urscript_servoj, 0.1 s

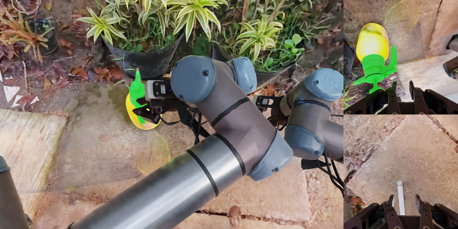R joints 69 -83 109 -118 -89 -61, 529 -360 163, 4 1 -100, -66 75 -3, 52. L joints 37 -62 63 -46 -62 -139, 504 66 311, 0 78 -62, -96 17 21, 32. Camera 264 -44 867, 37 3 -93, 7 -100 0
servoj([1.2115, -1.4499, 1.9059, -2.0584, -1.5541, -1.0692]) # right
rq_move(103) # right
servoj([0.6410, -1.0796, 1.1040, -0.8115, -1.0865, -2.4246]) # left
rq_move(161) # left

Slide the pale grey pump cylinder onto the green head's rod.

servoj([1.2286, -1.3922, 1.8859, -2.0753, -1.5718, -1.0954]) # right
rq_move(105) # right
servoj([0.6521, -0.9699, 0.9640, -0.7301, -1.1281, -2.5134]) # left
rq_move(160) # left
